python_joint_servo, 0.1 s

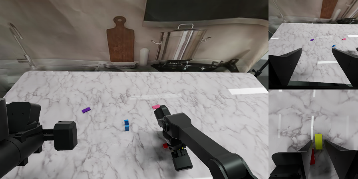R joints 13 119 83 -56 21 97, 376 -198 14, 4 -36 -93, -99 -12 0, 34. L joints -1 70 74 -45 -1 -1, 352 222 273, 75 1 -66, 2 -100 1, 85. Camera 165 -6 621, 68 -1 -73, -1 -100 0
right.servo_j([0.228, 2.077, 1.449, -0.984, 0.369, 1.688])
right.gripper.move(0.034)
left.servo_j([-0.009, 1.228, 1.290, -0.783, -0.014, -0.021])
left.gripper.move(0.085)

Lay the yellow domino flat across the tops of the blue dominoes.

right.servo_j([0.227, 2.076, 1.444, -0.981, 0.369, 1.688])
right.gripper.move(0.029)
